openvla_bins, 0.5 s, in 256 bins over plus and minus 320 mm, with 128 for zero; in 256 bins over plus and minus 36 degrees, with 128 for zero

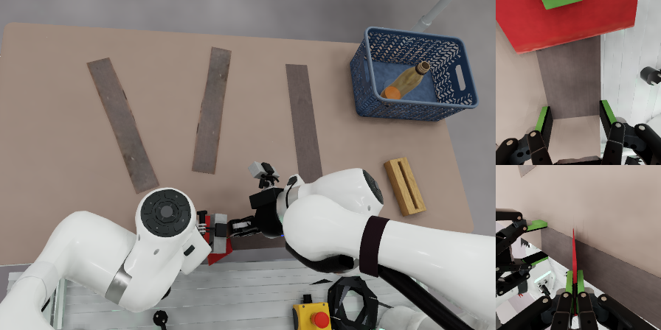R -53 153 812, -78 33 52, 58 10 81, 4. L -182 166 821, -20 31 93, 8 95 -30, 64. Camera 857, 20 -31 -93

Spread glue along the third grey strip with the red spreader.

138 128 131 129 136 129 0 128 128 128 128 128 128 71
